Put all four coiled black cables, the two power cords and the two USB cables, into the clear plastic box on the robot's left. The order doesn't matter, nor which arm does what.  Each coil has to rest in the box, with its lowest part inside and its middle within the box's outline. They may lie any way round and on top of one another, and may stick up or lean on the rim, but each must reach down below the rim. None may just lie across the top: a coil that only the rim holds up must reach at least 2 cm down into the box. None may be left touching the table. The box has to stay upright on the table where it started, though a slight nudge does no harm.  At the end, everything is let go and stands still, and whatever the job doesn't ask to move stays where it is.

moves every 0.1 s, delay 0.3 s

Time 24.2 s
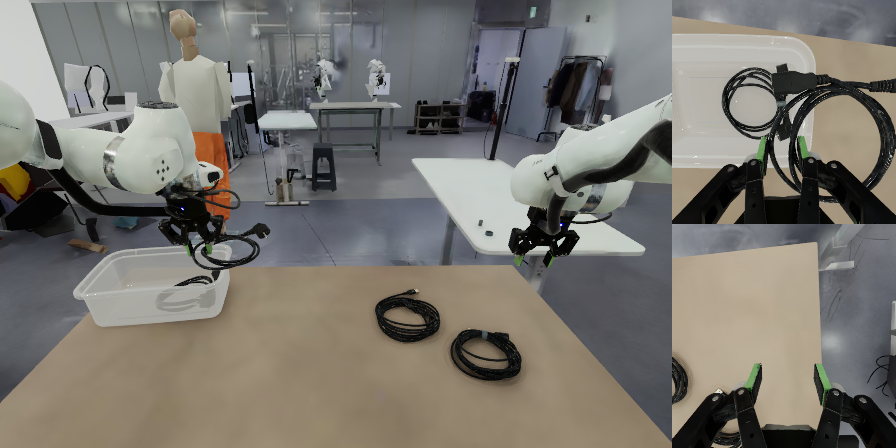C526 R619615427503598520600499491061e591515303 L411604424496598520598501518035e390513297

L466500503
L466501503500499500490
L467504503
L467507504
L473517504
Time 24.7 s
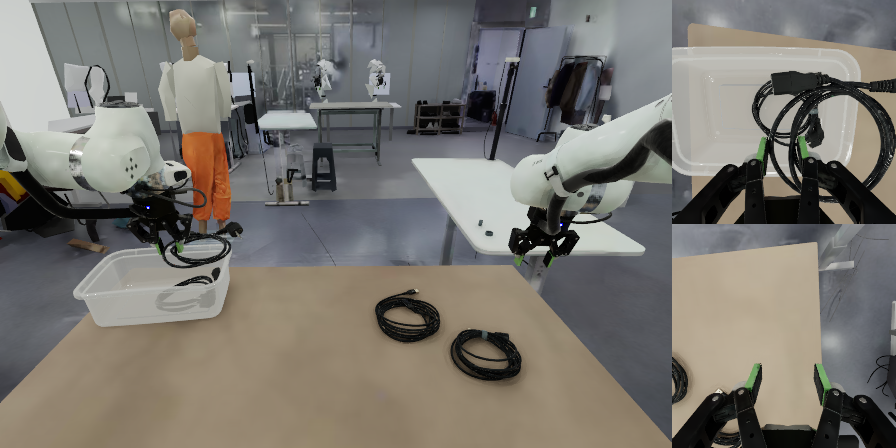C526 R619615427503598520600499491061e591515303 L392604426496598520598500518035e387513297

L479524503
L491518502
L497516501
L501516499
L501521499
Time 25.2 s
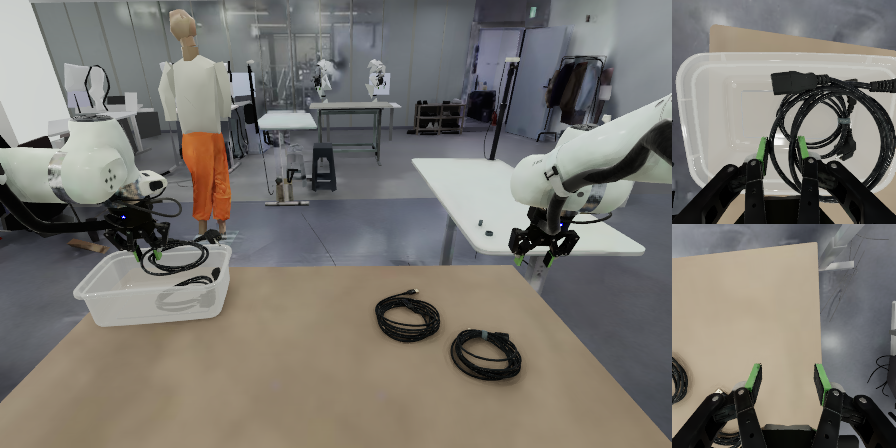C526 R619615427503598520600499491061e591515303 L380612428496598520598501518035e385515300

L501515500
L500509500
L500508499
L500510500
L500508500
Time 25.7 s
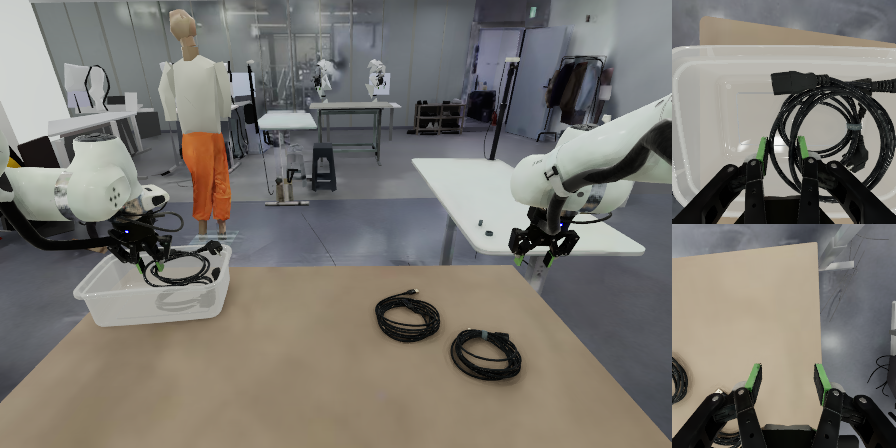C526 R619615427503598520600499491061e591515303 L380619428496598520598500518035e385516303

L500504500
L500505500
L500507500
L500507500
L500504500500499500524
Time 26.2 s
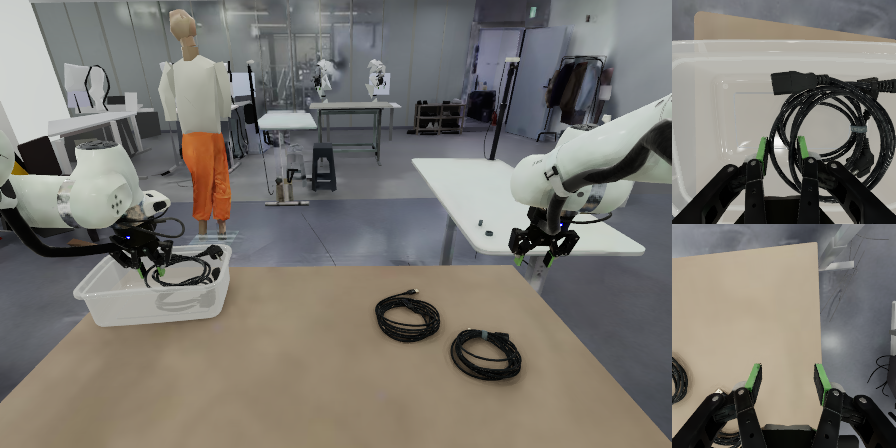C526 R619615427503598520600499491061e591515303 L380622428496598520598500518035e385516304

L500501499500499500524
L500501499500500500524
L501501499500500500518
L501501499500500500510
hold
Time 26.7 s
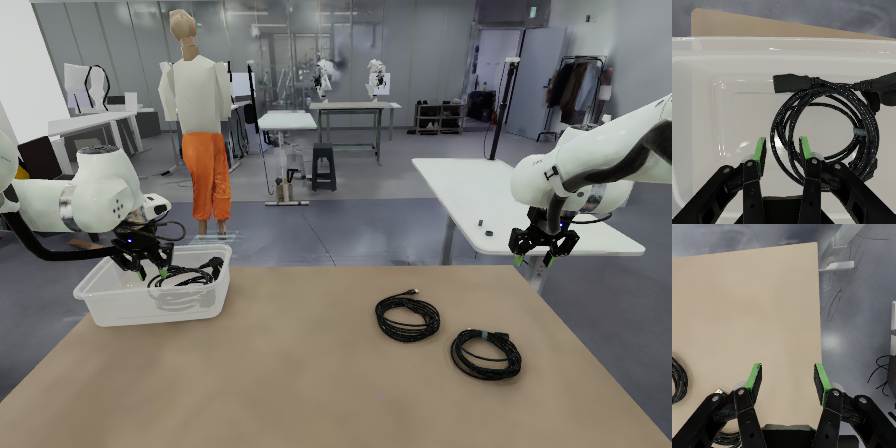C526 R619615427503598520600499491061e591515303 L380624428496598520598500519049e385517305

hold
hold
hold
hold
L499489499
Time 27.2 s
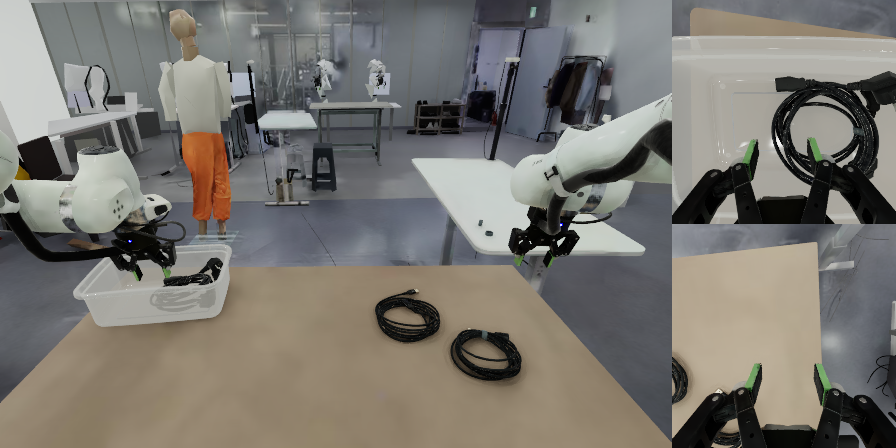C526 R619615427503598520600499491061e591515303 L380625428496598520598500519059e385516304

L499478500
L513462496500503500500
L527454494500506500500
L536471492500508500500
L533492493499508500500
L532508494500508500500
L534502495501508500500
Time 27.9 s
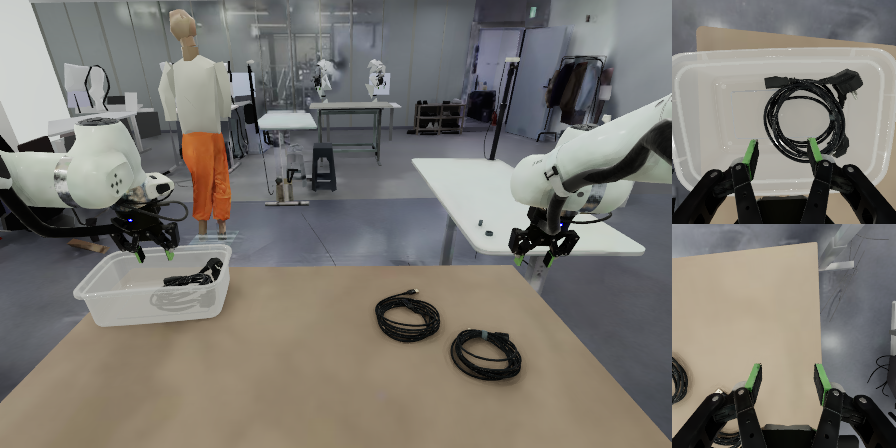C526 R619615427503598520600499491061e591515303 L389607426497598522599500511059e386514298

L533498493501508500500
L532499493500508500500
L533501493500508500500
L534501493500508500500
L534500493501508500500
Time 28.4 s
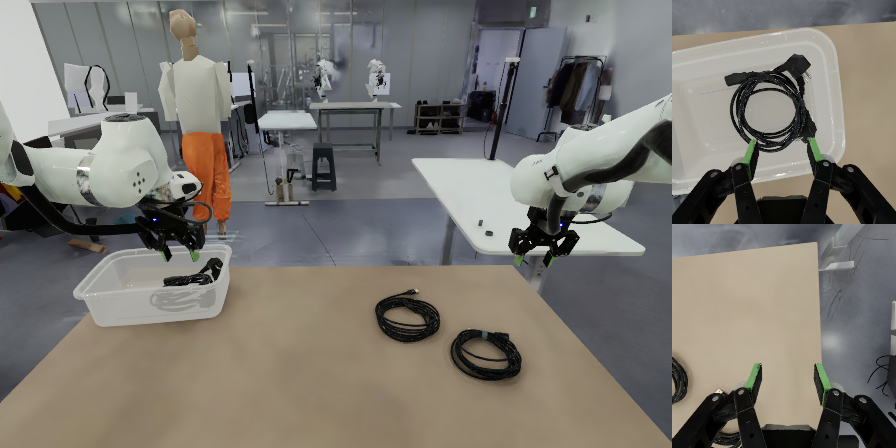C526 R619615427503598520600499491061e591515303 L407609422501598522600500496059e389513295

L533500494501508500500
L533500493501508500500
L533500493500508500500
L533500494500508500505
L533500494500508500505
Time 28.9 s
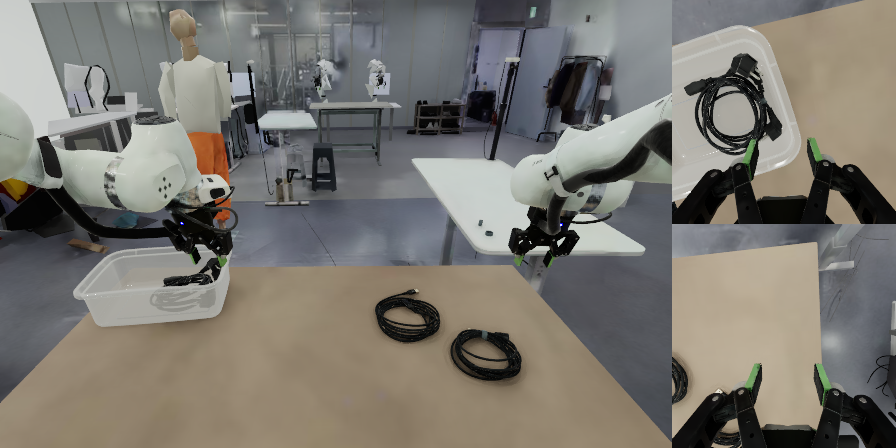C526 R619615427503598520600499491061e591515303 L425609419504597523598500481059e392512294

L533501495500508500500
L534501495501508500500
L534500495501508500500
L534500495500508500500
L533500495500508500500
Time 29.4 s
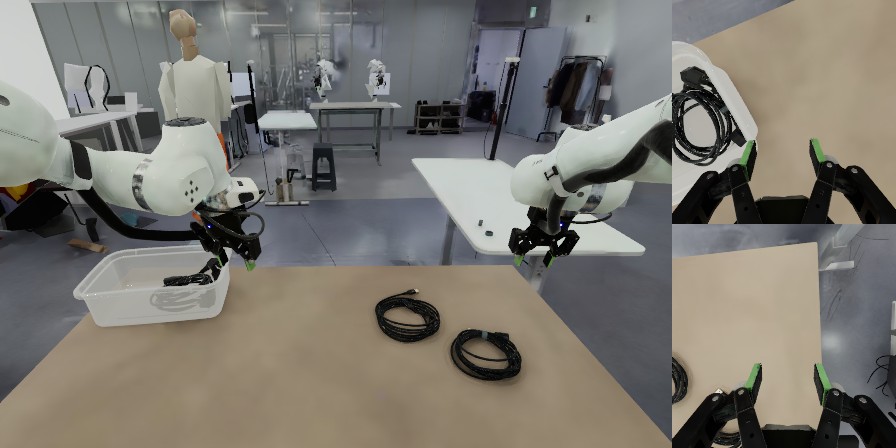C526 R619615427503598520600499491061e591515303 L443609415508597523594500467064e395513294

L533501495500508500500
L533502494500508500500
L534502495501508500500
L533503496501508500500
L533504495500508500500
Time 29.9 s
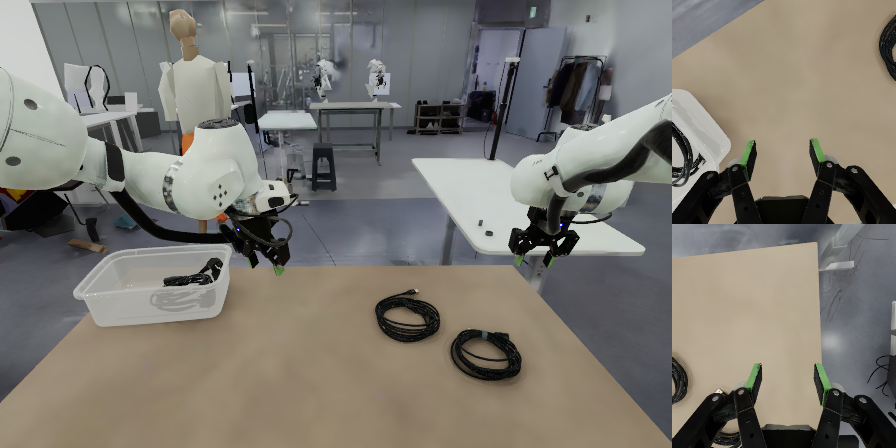C526 R619615427503598520600499491061e591515303 L461609411511597522588500453064e398514297

L533505495500508500500
L533505496500508500500
L534506495500508500500
L533506496500508500500
L533508495500508500500
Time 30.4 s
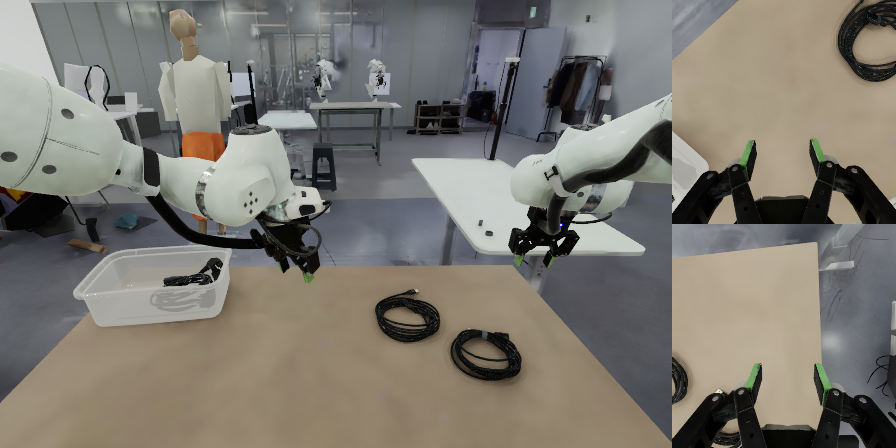C526 R619615427503598520600499491061e591515303 L478611408515597521580500441064e402517301

L533507495501508500500
L534507495501508499500
L534507496500508499500
L533508496500508500500
L533508496500508500500
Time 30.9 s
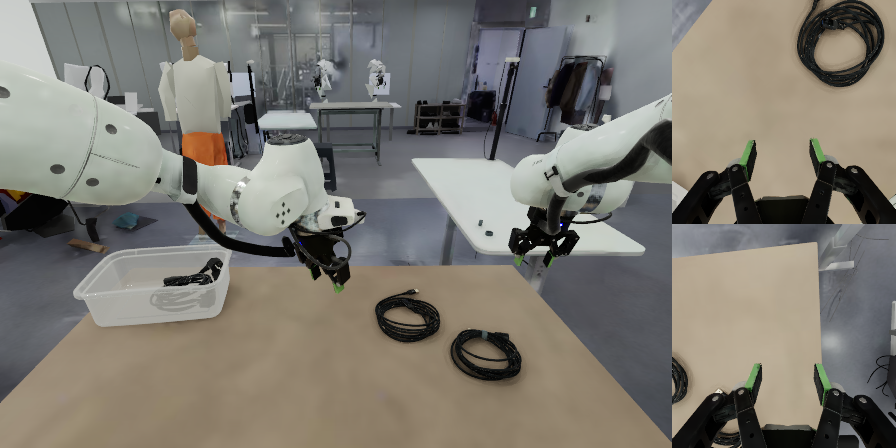C526 R619615427503598520600499491061e591515303 L496614404519596519571501429064e408521306

L534507495500508500500
L533507495500508500500
L533507496500507500500
L534507495500508500500
L534507496500508500500
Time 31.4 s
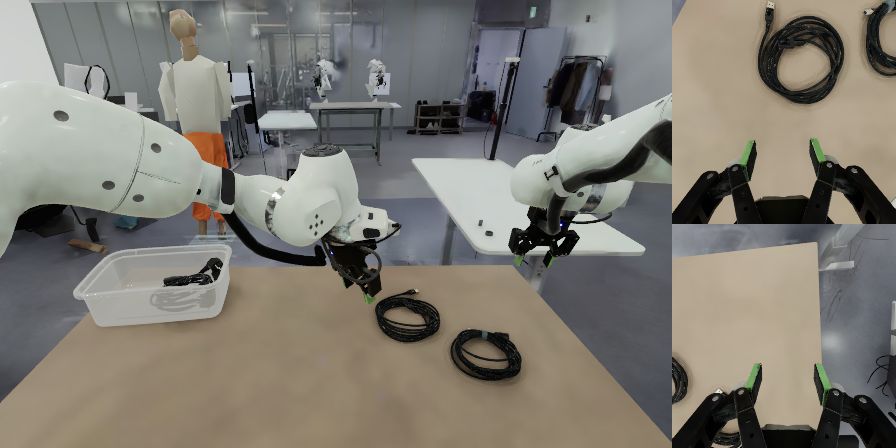C526 R619615427503598520600499491061e591515303 L513619401522596517559500419064e415527311

L534507496500508500500
L519505498500504500500
L516503499500503500500
L516503499500505500500
L522505496500505500500
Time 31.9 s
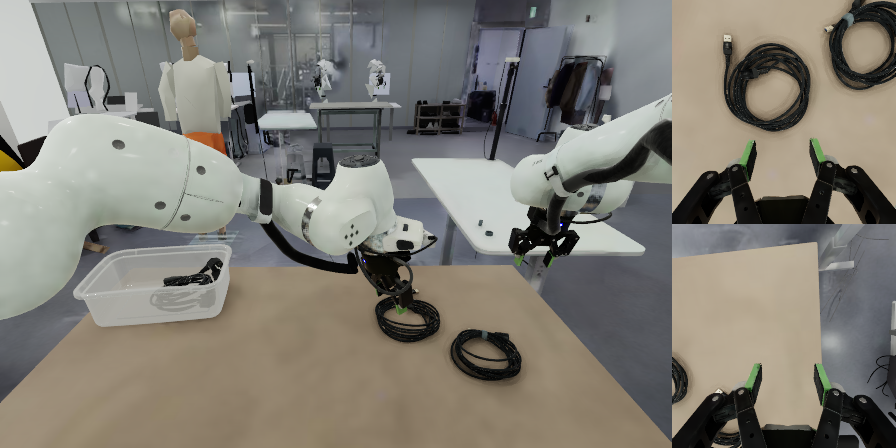C526 R619615427503598520600499491061e591515303 L530623398525596514549500413064e422535316

L513504499
L508501501500502500500
L508500501500503500500
L511503499
L509503499500502500500
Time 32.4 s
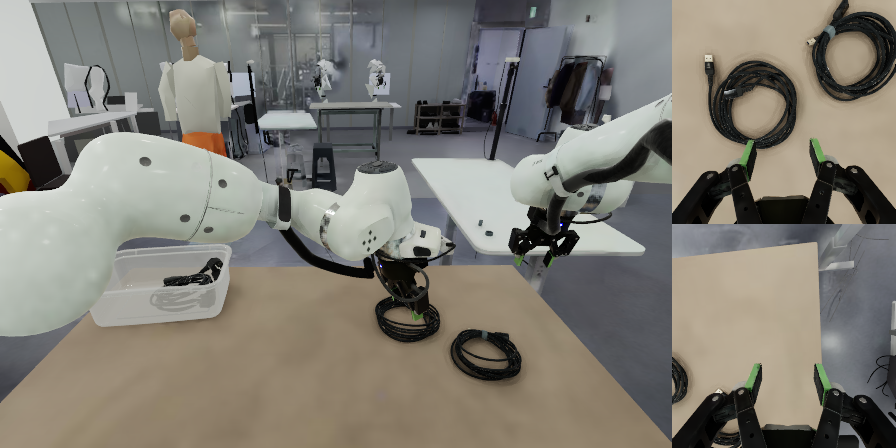C526 R619615427503598520600499491061e591515303 L536624397526596513543501410064e427540318

L506501500
L506501500500502500500
L507502500
L507502500500502500500
L504501501
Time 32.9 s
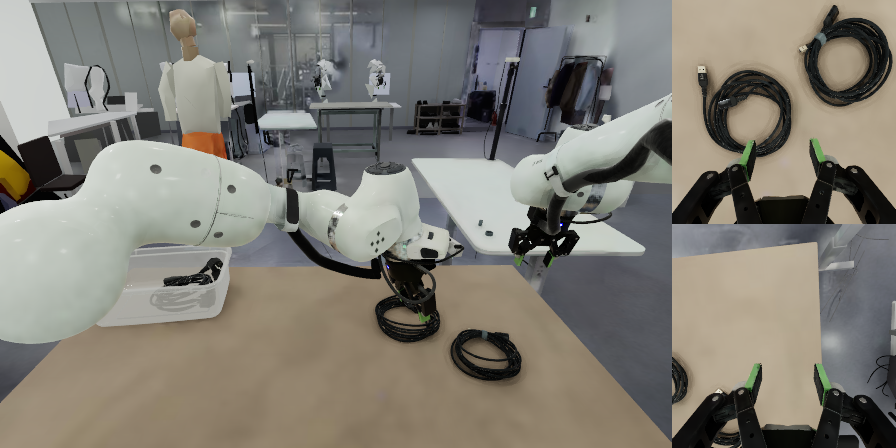C526 R619615427503598520600499491061e591515303 L541625396527596512540501408064e429542318

hold
hold
hold
hold
hold
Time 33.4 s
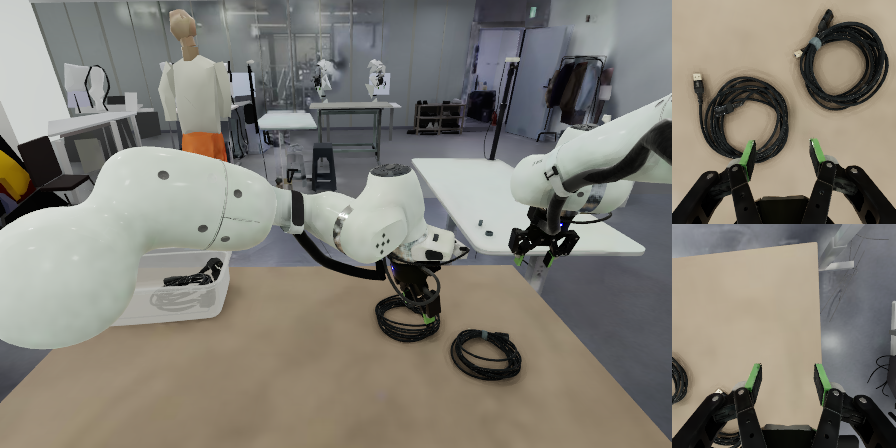C526 R619615427503598520600499491061e591515303 L543625395527596512538501408064e430544319

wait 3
L502506501
L504511501
L508523503
L511530504500501500500
L511532505
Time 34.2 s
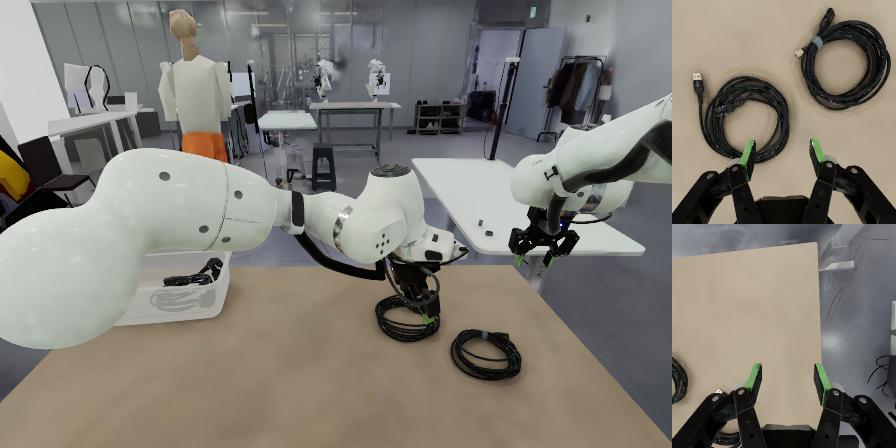C526 R619615427503598520600499491061e591515303 L543627396527596511538500407064e431546320

L510528505
L507518504
L505514503
L503507502501500500460
L501504501501500500460
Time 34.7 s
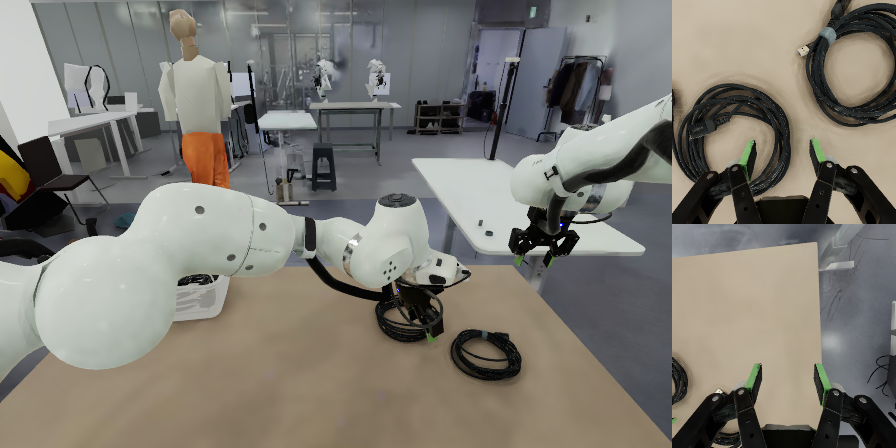C526 R619615427503598520600499491061e591515303 L547642397527596511537500407064e435555322

L501500500500500500460
L500500500500500500460
L500501500500500500460
L500502500500500500465
L499502500500500500473
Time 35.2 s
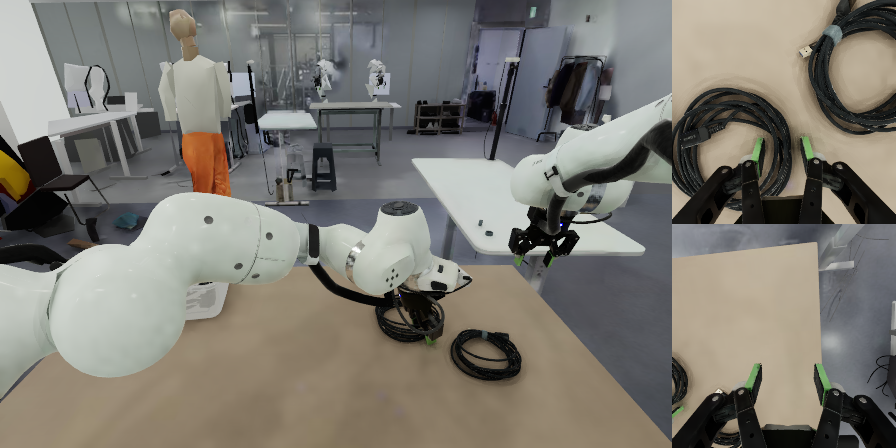C526 R619615427503598520600499491061e591515303 L548644398527596511537500407035e436557323

L499502500500500500475
L499489500500500500475
L499476500500500500475
L499456500
L500445499
L500466499
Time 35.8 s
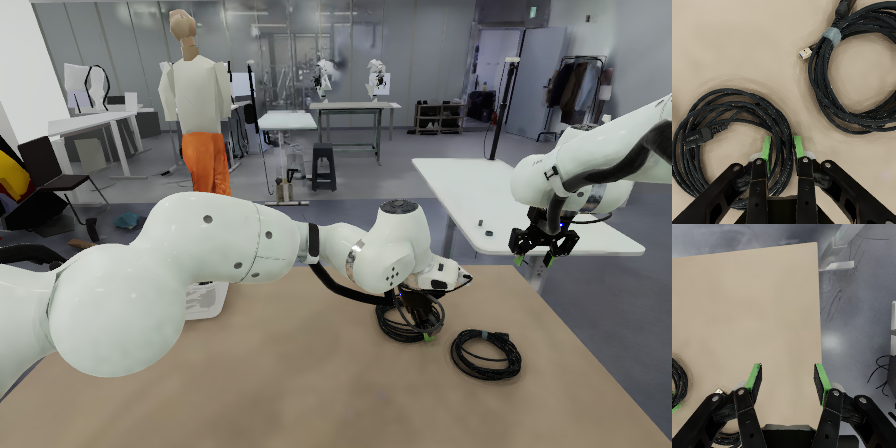C526 R619615427503598520600499491061e591515303 L548640398527596511537500407025e436556322

L501490499
L502505499
L502499500
L501494500
L500496499
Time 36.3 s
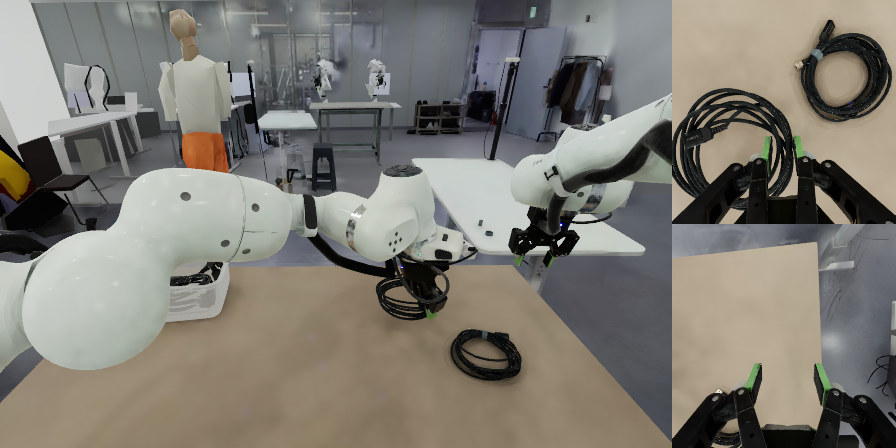C526 R619615427503598520600499491061e591515303 L548628398527596511537500407025e435552320

hold
hold
hold
hold
hold
hold
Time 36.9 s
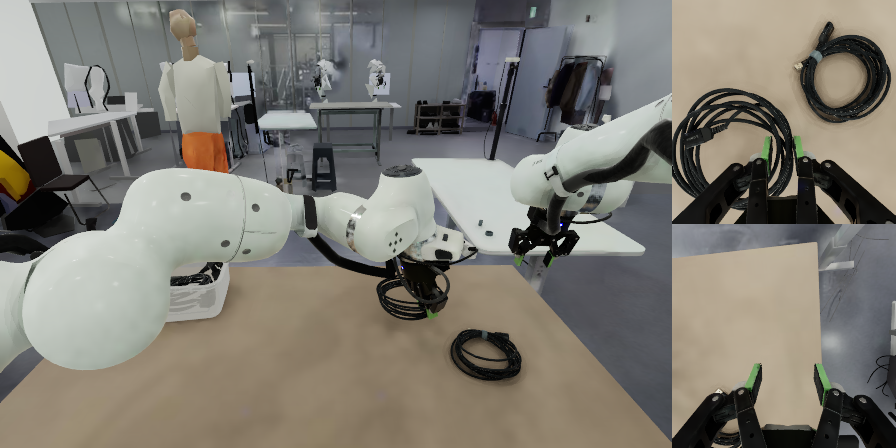C526 R619615427503598520600499491061e591515303 L548627398527596511537500407025e434550320

hold
L489484503500497500490
L478468505500494500490
L463457507500490501490
L457461506499488501490
L462476506500490501490
L467485506500492501490
L470493505500491500490
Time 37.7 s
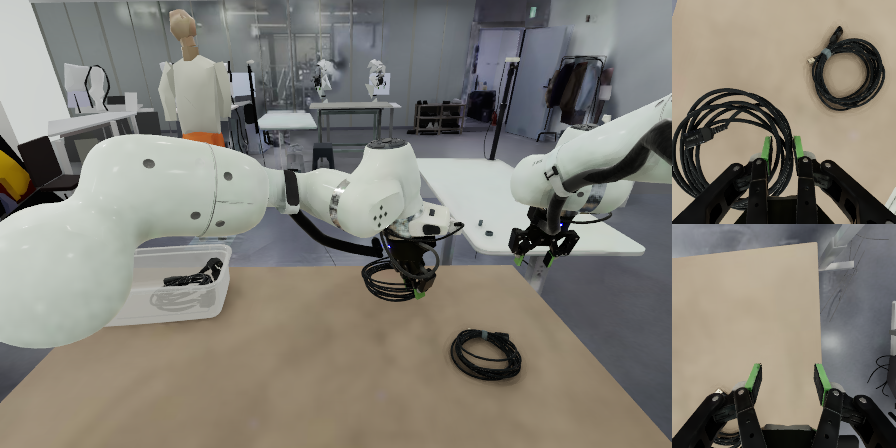C526 R619615427503598520600499491061e591515303 L536611401525596514549500413025e427540317

L468494506499490500490
L465496506500491500490
L467498506500491500490
L467501506500490500490
L466501506500490501490
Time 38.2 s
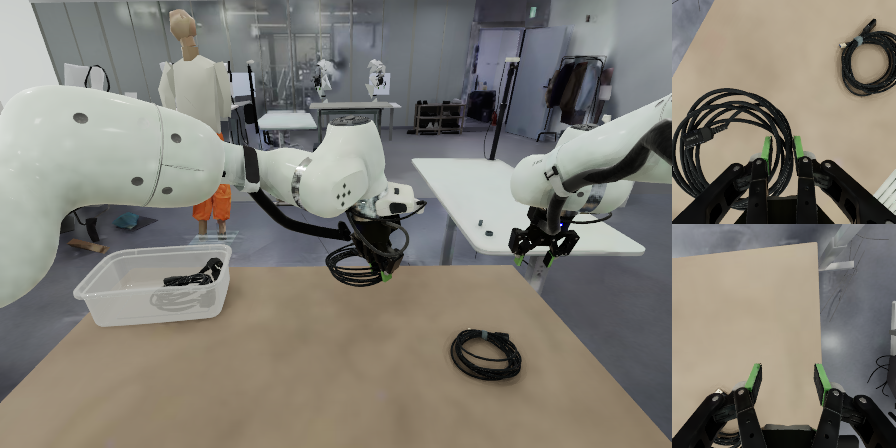C526 R619615427503598520600499491061e591515303 L518606404521596517563500422025e418529312

L466500507500491501490
L467500506500491500490
L467500506500491500490
L467501506500491500490
L468500506499490500490
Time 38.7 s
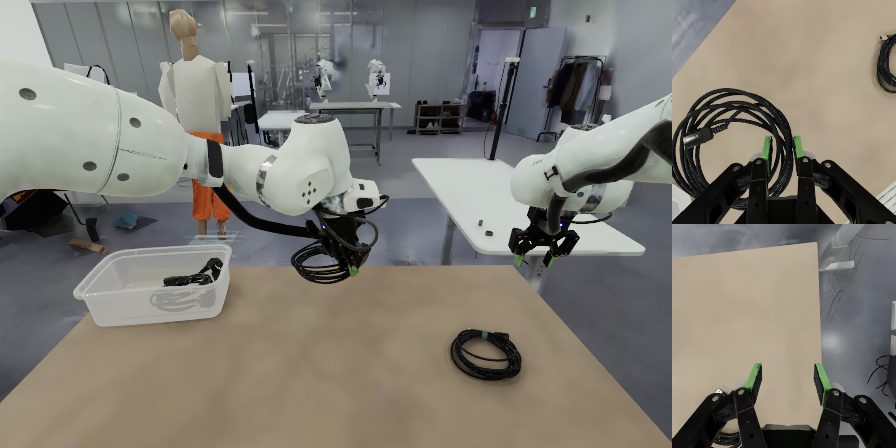C526 R619615427503598520600499491061e591515303 L500606408517596521576501435025e411522307

L467500507499490500490
L466500507500491501490
L467500505500491500490
L467500506500491500490
L467500507500491500490
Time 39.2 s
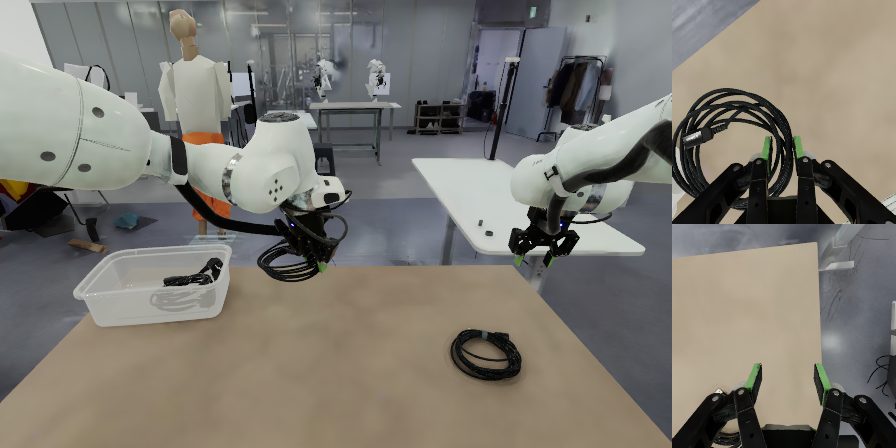C526 R619615427503598520600499491061e591515303 L482606412513597522586500449025e405518303

L467500507500490501490
L468500506500491501490
L467500506500491501490
L466500507500491500490
L466500507500491500490
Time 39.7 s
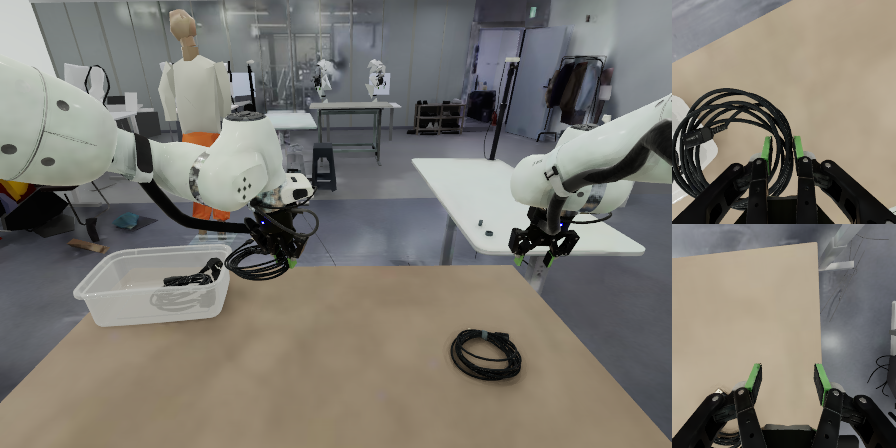C526 R619615427503598520600499491061e591515303 L464606415508597524594500465025e401516299

L467500507499490500490
L468500507499490500490
L468500506499491500490
L467500506500491501490
L467499506500491501490
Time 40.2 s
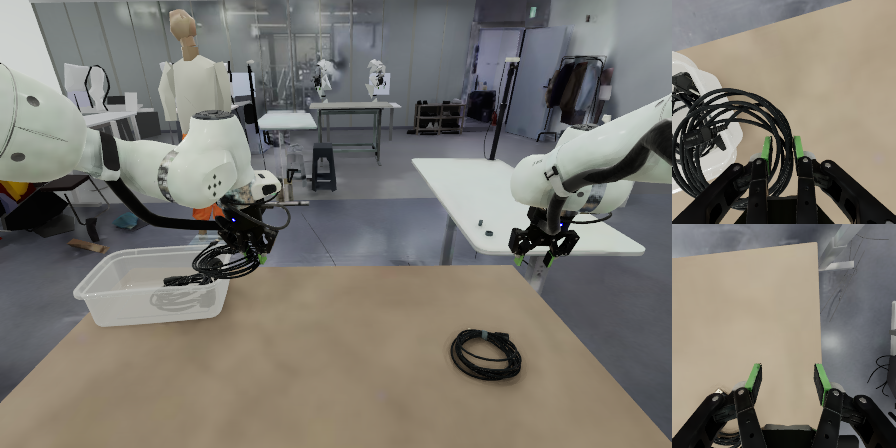C526 R619615427503598520600499491061e591515303 L446606419504597524599500483025e397514297

L467499507500491501490
L467500507499491500490
L466500507499491500490
L468500506499490500490
L468499507499490500490
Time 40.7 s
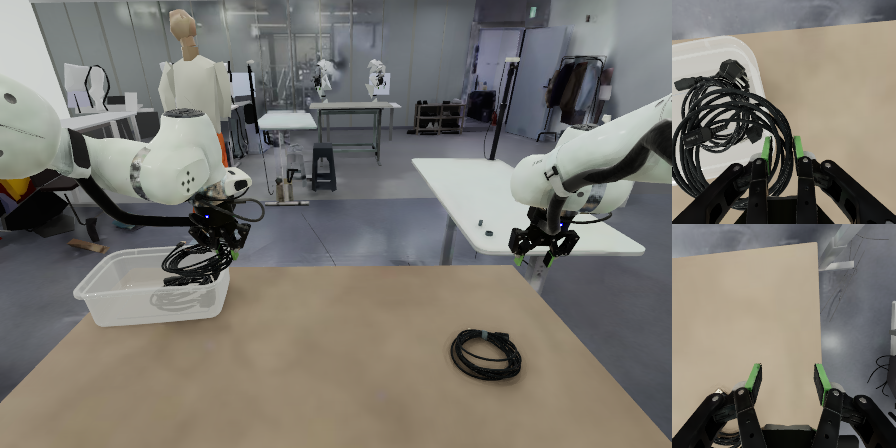C526 R619615427503598520600499491061e591515303 L428606423500597524600500500025e394514297

L468499507499491501490
L467500508500492499490
L468502508500493497490
L468503508501494492490
L468503508502495490490
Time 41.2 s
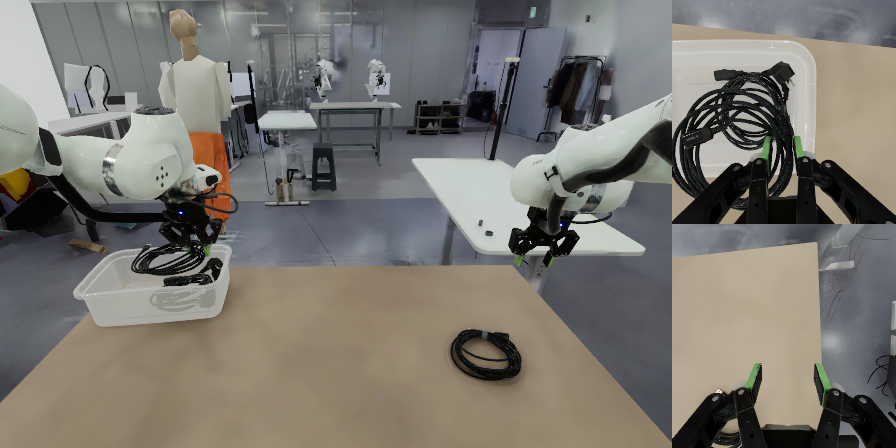C526 R619615427503598520600499491061e591515303 L410606426496597522598499518025e391514297

L471504508504498486490
L476504506505500484490
L482504505505502482490
L484505504505503483490
L490512505505504484490
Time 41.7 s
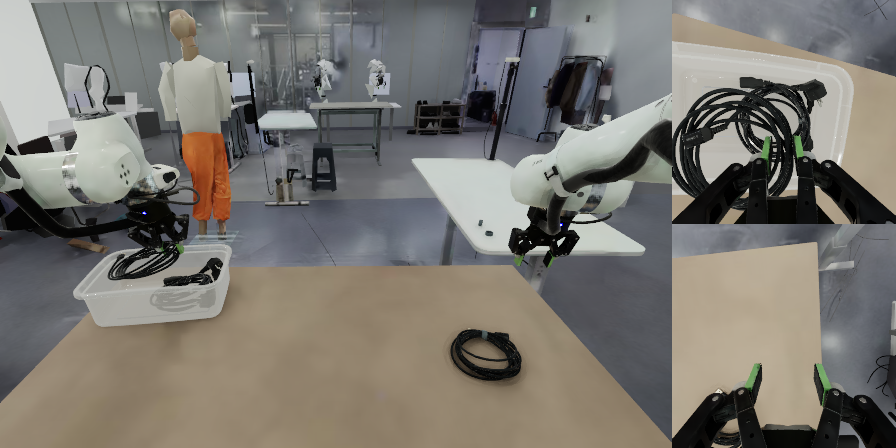C526 R619615427503598520600499491061e591515303 L394607430515595527594478525025e387514298

L492519504505503487490
L496519504504502490490
L498511504503502493490
L500508503501501497490
L501509502
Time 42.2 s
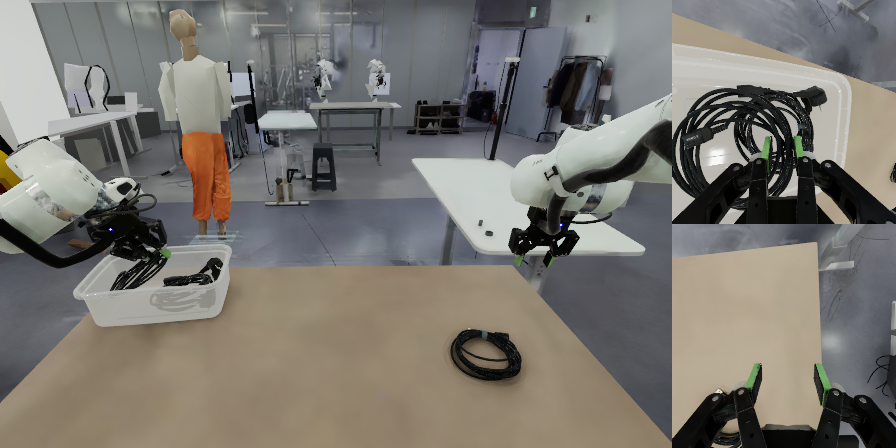C526 R619615427503598520600499491061e591515303 L387614431539586534586453519025e383515301

L503509502
L502508501
L501505501
L502505501
L502506502
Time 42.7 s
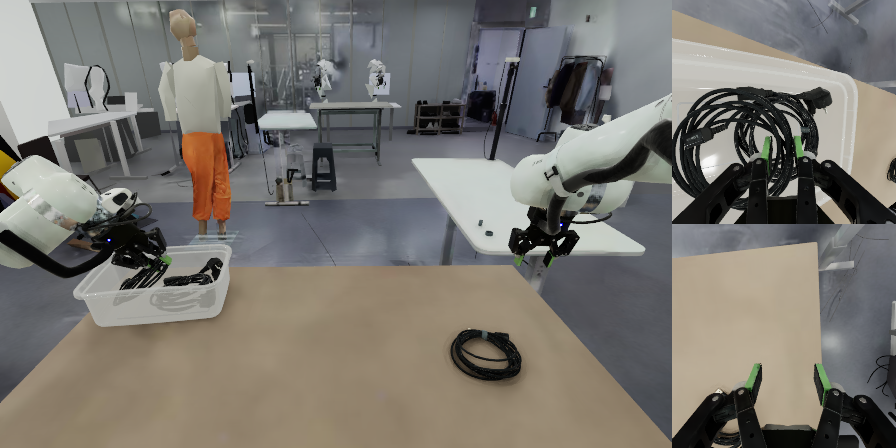C526 R619615427503598520600499491061e591515303 L386618432542584534585451518025e382516304

L502506502
L501504502500501500524
L501502501500501500524
L501502501500501500524
L502502501500500500518
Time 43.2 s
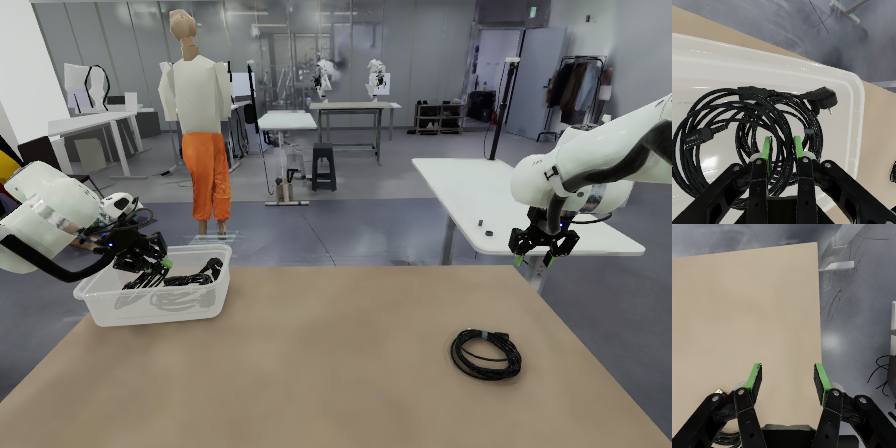C526 R619615427503598520600499491061e591515303 L386620432542584534585451518025e382517305

L502501501500500500509
L502501501
L502501501
hold
hold
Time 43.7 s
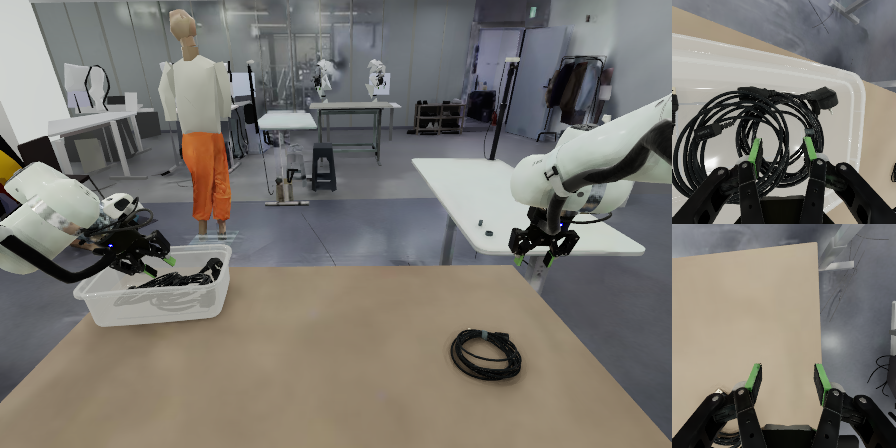C526 R619615427503598520600499491061e591515303 L386621432542584534585451518048e382517305

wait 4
L499498500
L498496499
L491473496499500501500
L485452492499500502500
L491452492496499509500
L503473494494498515500
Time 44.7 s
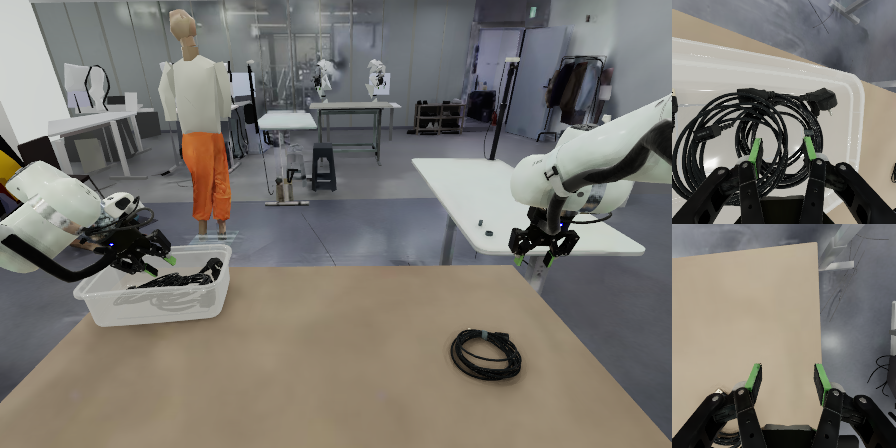C526 R619615427503598520600499491061e591515303 L386618432541585534586451518048e383516303

L516490500494497518500
L515490499495497518500
L515490494495498518500
L522490493495499517500
L529493491497501513500
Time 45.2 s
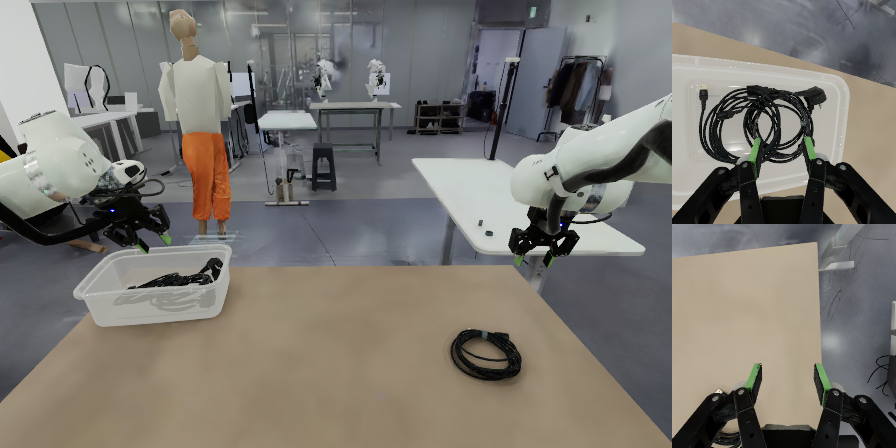C526 R619615427503598520600499491061e591515303 L387602430518594528594475523048e385513297

L530495489498503510500
L530496488499504508500
L531497487500505505500
L532498487501506502500
L530500486501506501500
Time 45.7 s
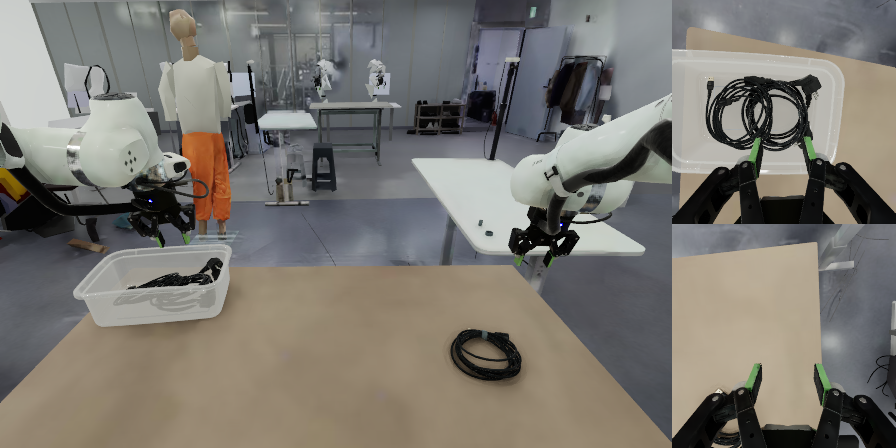C526 R619615427503598520600499491061e591515303 L402599426497597524598498520048e389512294

L531500487501506501506
L532500487501506500506
L531500487501506500500
L531500486502506500500
L532500487502506500500
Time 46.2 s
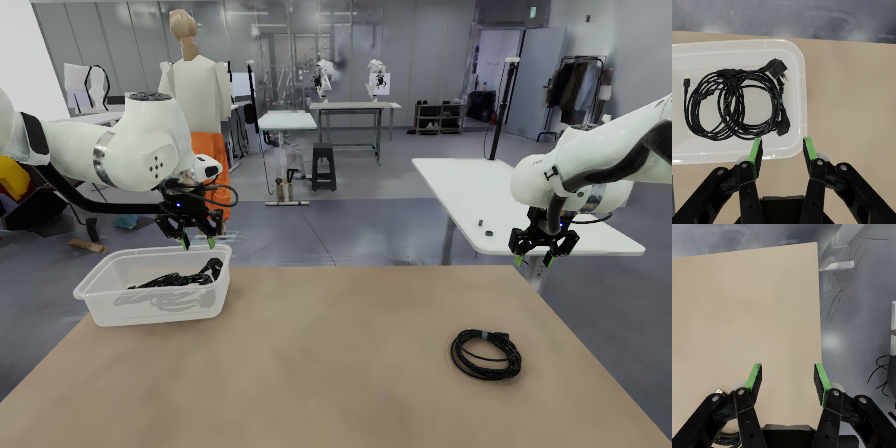C526 R619615427503598520600499491061e591515303 L420598420497597526600500509055e391511290

L532500487501506500500
L531500487501506500500
L532500487501507500500
L531500487501507500500
L530500487501506500500
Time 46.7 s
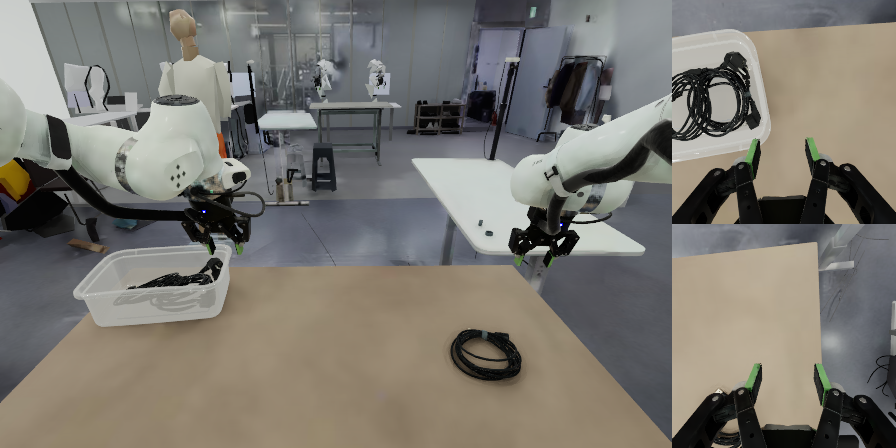C526 R619615427503598520600499491061e591515303 L437598414501596528600500497055e393511288

L531500488501506500500
L532500487501506500500
L532500488501507500506
L532501489502507500506
L532501489501506500505
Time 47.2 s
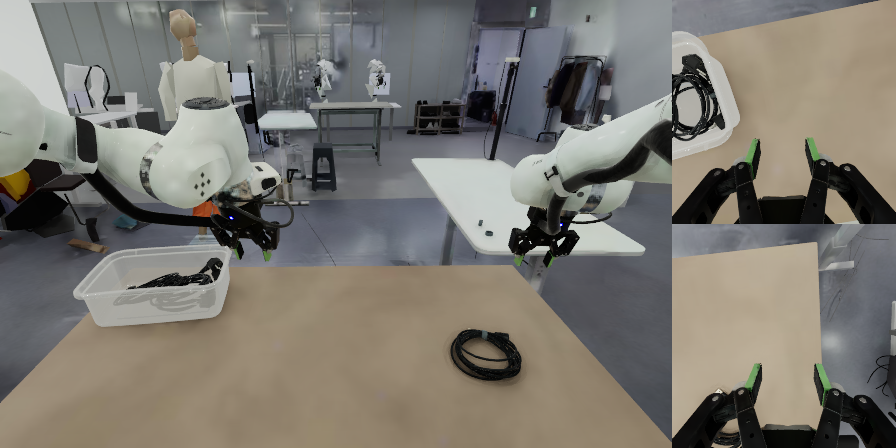C526 R619615427503598520600499491061e591515303 L455598408504595530599500485055e395511287

L532501488501506500500
L532500489501506500500
L532500489501506499500
L532500489501507499500
L532500489501507500500
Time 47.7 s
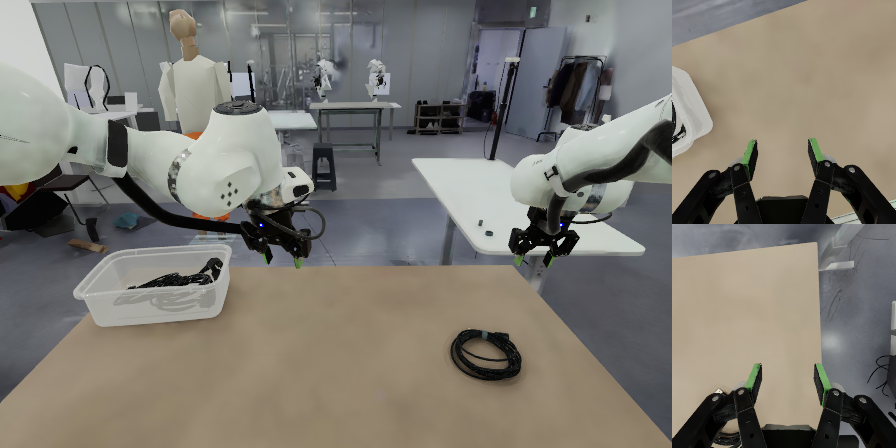C526 R619615427503598520600499491061e591515303 L472598401508594532596501472061e398511287

L532500489501506500500
L532501489501506500500
L532502489501507500500
L532502489501506499500
L532503490501506499505
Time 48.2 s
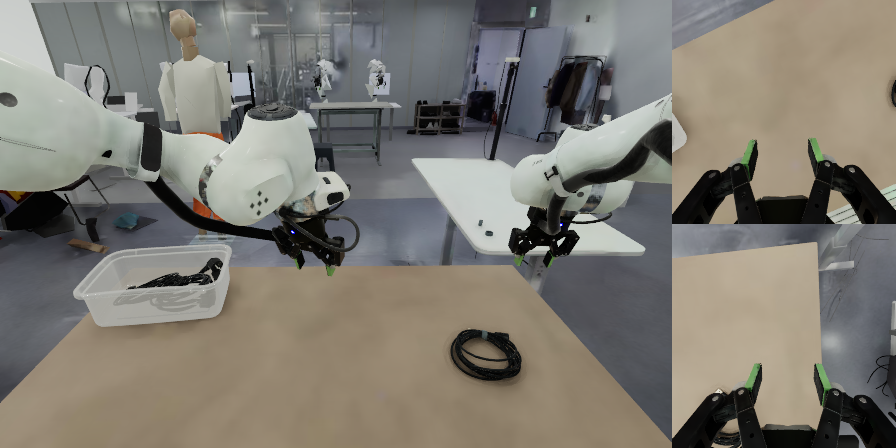C526 R619615427503598520600499491061e591515303 L489598395513594532592500461061e402512289

L531504490501506500505
L532505489501507500500
L532507490501506500500
L531508490501506499500
L531509490501506499500
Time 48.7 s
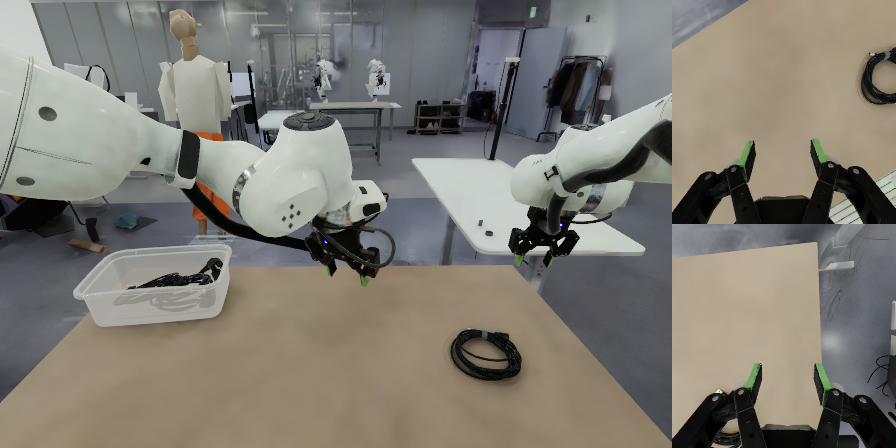C526 R619615427503598520600499491061e591515303 L507600389518593532587500450066e407515293

L531510490501506499500
L531511490501506500500
L531512490501506500500
L530512490501506500500
L530512490501506499500
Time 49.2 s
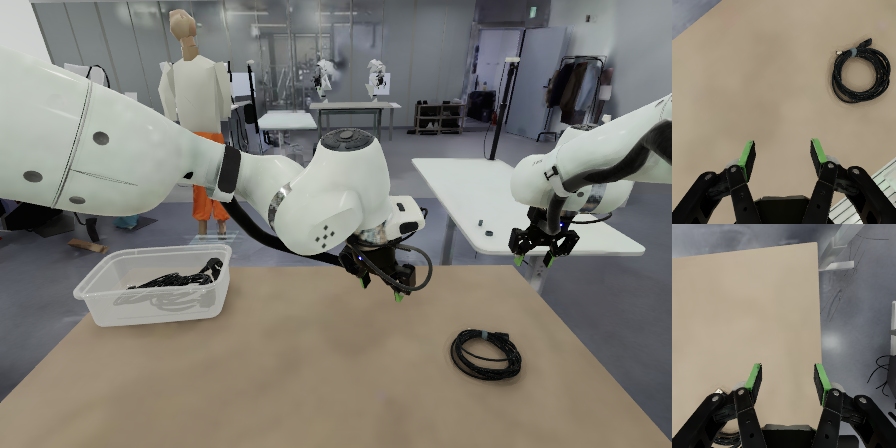C526 R619615427503598520600499491061e591515303 L523605383523592531580500440066e413519297

L531512490501506499500
L531512490501506499500
L531511491501506500500
L531511491501506500500
L531512490501506500500
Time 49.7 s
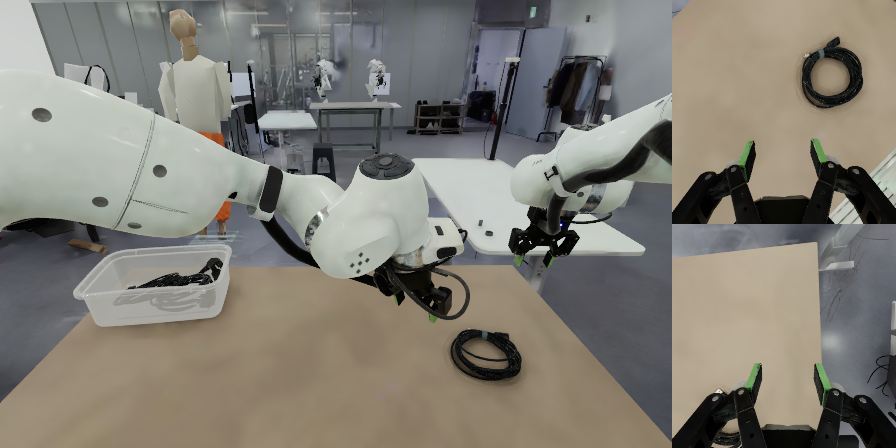C526 R619615427503598520600499491061e591515303 L540612378528591530573500432066e421525302

L531512490501507499500
L531511491501507499500
L531512491500506499500
L531512490500506500500
L528511490501506500500
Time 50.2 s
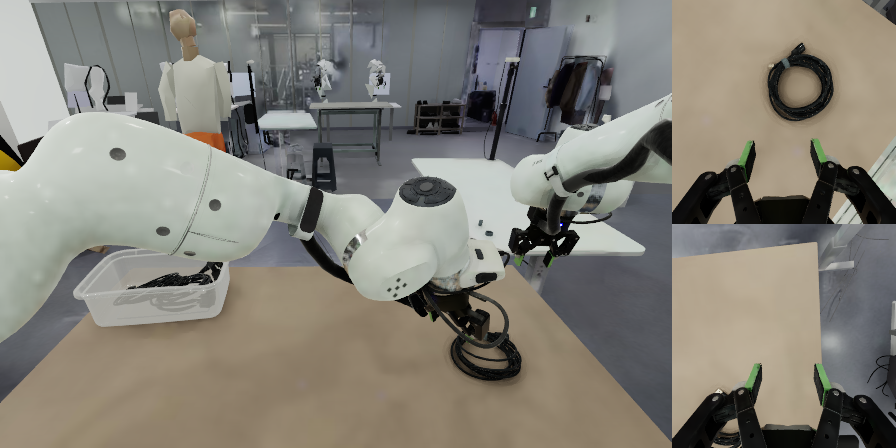C526 R619615427503598520600499491061e591515303 L556618372533590528564500423066e430533305

L517506495501503500500
L514505496501503500500
L513504497501503500500
L515506495500503500500
L512505496
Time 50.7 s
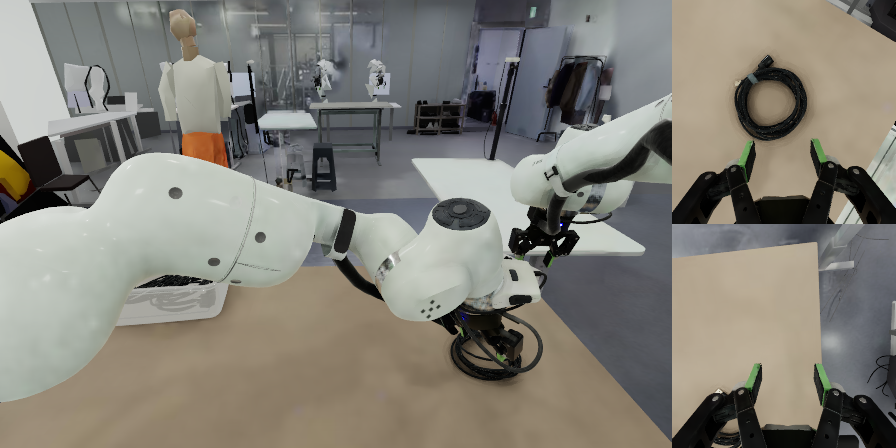C526 R619615427503598520600499491061e591515303 L568622368536589526558500418066e438541307

L508503498500502500500
L507502498
L506503498500502500500
L507502498
L506503497500502500500
